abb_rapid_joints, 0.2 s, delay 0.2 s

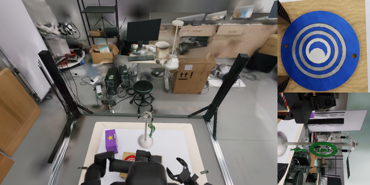R joints 1 -83 67 -119 -26 -50 -26, 292 -184 215, 77 64 0, 64 -77 0, 94. L joints -53 18 -95 -112 -57 89 -104, 306 0 57, -1 -1 -100, -99 12 0, 94. Camera -75 20 1256, 71 2 -71, 2 -100 -1
T_ROB_R: MoveAbsJ [1.4,-83.1,67.3,-119.1,-25.9,-50.3,-25.7], vmax, fine, tool0;
T_ROB_R: g_MoveTo 94.3;
T_ROB_L: MoveAbsJ [-53.3,17.6,-94.9,-112.3,-56.9,89.4,-103.6], vmax, fine, tool0;
T_ROB_L: g_MoveTo 94.4;

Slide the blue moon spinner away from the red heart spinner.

T_ROB_R: g_MoveTo 94.4;
T_ROB_L: MoveAbsJ [-53.1,16.0,-94.8,-111.0,-56.6,89.4,-103.7], vmax, fine, tool0;
